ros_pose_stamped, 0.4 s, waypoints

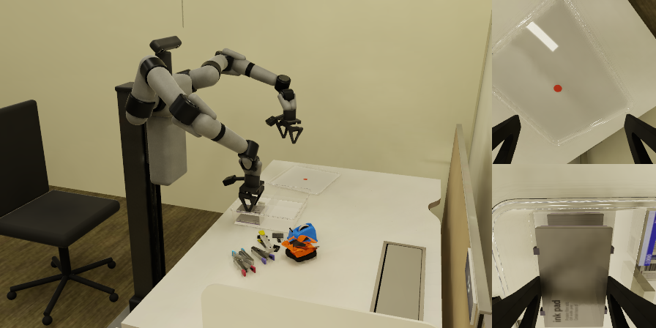R 354 -48 62, -5 2 -100, -1 100 2, 55. L 362 413 196, 0 0 -100, -71 70 0, 89. Camera 943 -1638 850, -34 88 -34, 93 36 0
right_pose: {position: {x: 0.3537, y: -0.0484, z: 0.0623}, orientation: {x: 0.005, y: -1.000, z: -0.009, w: 0.025}}
right_gripper: {position: 0.0550}
left_pose: {position: {x: 0.3618, y: 0.4131, z: 0.1960}, orientation: {x: -0.388, y: 0.922, z: -0.001, w: 0.002}}
left_gripper: {position: 0.0893}

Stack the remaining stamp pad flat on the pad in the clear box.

right_pose: {position: {x: 0.3503, y: -0.0479, z: 0.0352}, orientation: {x: 0.008, y: -1.000, z: -0.008, w: 0.029}}
right_gripper: {position: 0.0458}
left_pose: {position: {x: 0.3610, y: 0.4128, z: 0.1956}, orientation: {x: -0.386, y: 0.922, z: 0.000, w: 0.001}}
